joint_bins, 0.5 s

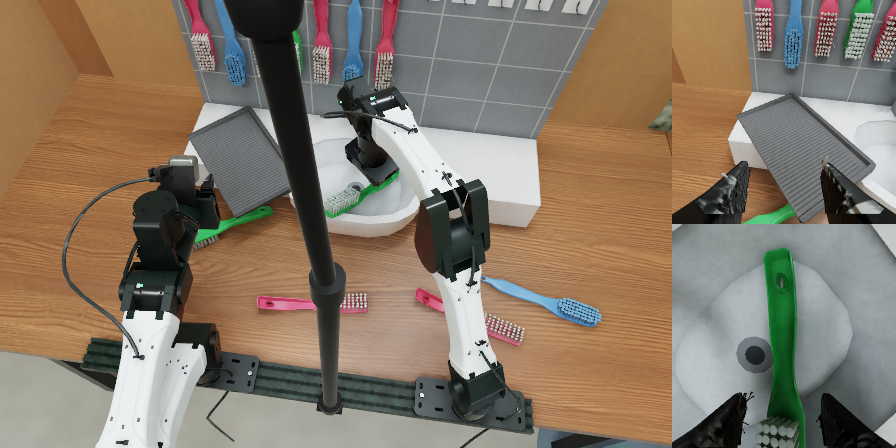R joints 32 129 124 -76 7 74, 414 -25 145, 20 -3 -98, -67 -73 -12, 38. L joints 6 28 34 -21 0 -1, 257 276 285, 96 10 -25, 10 -99 1, 45. Camera -210 -34 981, 51 7 -86, 13 -99 0

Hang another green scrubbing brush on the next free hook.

127 120 113 142 127 128 100 128 128 128 128 128 128 120
